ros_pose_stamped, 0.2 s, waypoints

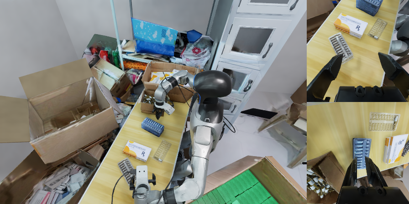R 242 -67 128, -4 20 -98, 22 96 19, 16. L 214 285 115, 24 -68 -69, -94 -35 2, 82. Camera 92 515 920, 21 -65 -74, -95 -31 0
right_pose: {position: {x: 0.2419, y: -0.0666, z: 0.1282}, orientation: {x: -0.108, y: -0.989, z: -0.100, w: 0.034}}
right_gripper: {position: 0.0165}
left_pose: {position: {x: 0.2140, y: 0.2853, z: 0.1145}, orientation: {x: 0.759, y: -0.520, z: 0.317, w: 0.231}}
left_gripper: {position: 0.0816}

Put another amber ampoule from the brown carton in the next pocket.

right_pose: {position: {x: 0.2627, y: -0.1262, z: 0.1509}, orientation: {x: -0.109, y: -0.987, z: -0.118, w: 0.013}}
right_gripper: {position: 0.0174}
left_pose: {position: {x: 0.2144, y: 0.2857, z: 0.1138}, orientation: {x: 0.761, y: -0.518, z: 0.317, w: 0.228}}
left_gripper: {position: 0.0822}
